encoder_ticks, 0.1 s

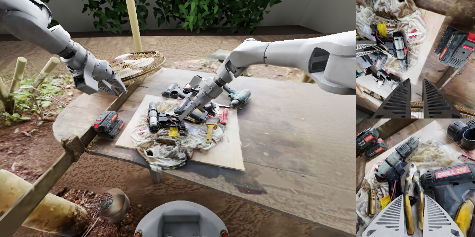R joints 40 -29 -109 -63 80 -45 44, 580 -9 40, -3 57 -82, 79 -49 -37, 49. L joints -91 69 146 -102 30 -43 -31, 577 276 194, 42 -25 -87, -6 95 -30, 29. Base. Head 0 45. Camera 47 24 559, 71 0 -71, 0 -100 0
2507,1720,807,1331,2961,1533,2552,49,1013,2836,3704,886,2387,1558,1697,29,0,0,2048,2048,2562

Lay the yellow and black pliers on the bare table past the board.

2507,1720,807,1331,2961,1533,2552,30,1013,2836,3704,886,2387,1558,1697,31,0,0,2048,2048,2562
